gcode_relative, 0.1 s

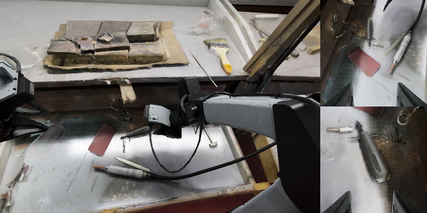R 335 -102 90, 27 53 -81, 96 -19 20, 43. L 302 186 263, 13 -69 -71, -98 -20 1, 45. Camera 57 -2 622, 55 -20 -81, -20 -97 10

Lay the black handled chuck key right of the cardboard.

T1 G91 G1 X3.2 Y4.2 Z-2.1 A-0.3 B-0.1 C1.2 S42.2
T2 G91 G1 X0.0 Y0.0 Z0.0 A0.0 B0.0 C0.0 S45.6
